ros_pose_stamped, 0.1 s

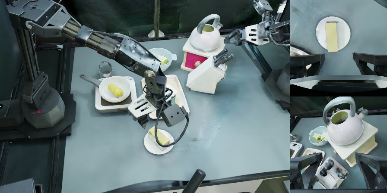R 104 -218 197, 65 50 -57, 34 -86 -37, 62. L -146 116 111, 0 0 -100, -50 87 0, 53. Camera -663 212 786, 67 -10 -73, -14 -99 0
right_pose: {position: {x: 0.1045, y: -0.2184, z: 0.1971}, orientation: {x: -0.882, y: -0.083, z: -0.392, w: 0.249}}
right_gripper: {position: 0.0620}
left_pose: {position: {x: -0.1460, y: 0.1158, z: 0.1112}, orientation: {x: 0.257, y: -0.966, z: 0.001, w: 0.002}}
left_gripper: {position: 0.0527}

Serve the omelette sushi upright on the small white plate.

right_pose: {position: {x: 0.1044, y: -0.2182, z: 0.1972}, orientation: {x: -0.882, y: -0.084, z: -0.392, w: 0.249}}
left_pose: {position: {x: -0.1415, y: 0.1263, z: 0.1181}, orientation: {x: 0.257, y: -0.966, z: 0.000, w: 0.002}}
left_gripper: {position: 0.0537}
